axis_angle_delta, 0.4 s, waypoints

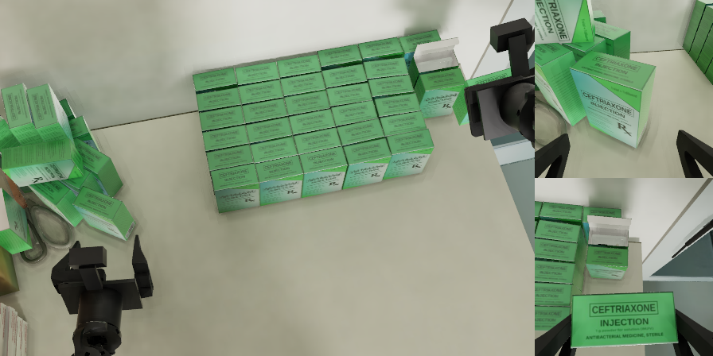R 570 -326 211, 67 -6 -74, 4 -99 12, 67. L 502 240 67, 93 -11 -35, -12 -99 -1, 84. Camera 171 68 1002, 39 -8 -92, -19 -98 0

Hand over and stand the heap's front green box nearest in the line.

right position: 2.5 0.7 -8.3; rotation: 0.63 0.67 -0.40 8.8; gripper: 6.4
left position: 0.0 0.0 0.0; rotation: 0.92 0.14 0.36 0.3; gripper: 8.5
